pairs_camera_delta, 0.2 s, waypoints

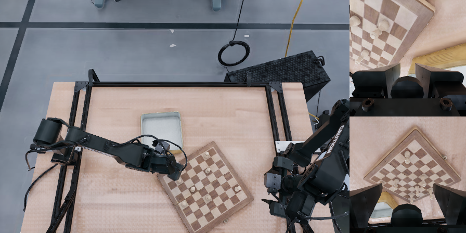R 307 238 841, -36 28 89, -22 90 -37, 79. L -24 179 983, 44 14 89, -81 -36 46, 24. Camera 1069, 0 -39 -92

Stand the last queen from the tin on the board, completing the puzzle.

R: position x=+0 y=+1 z=+1 rotation rx=+0.1 ry=+0.0 rz=+0.1 grip=+1 | L: position x=-11 y=-31 z=+15 rotation rx=-7.9 ry=-5.5 rz=-4.0 grip=+1
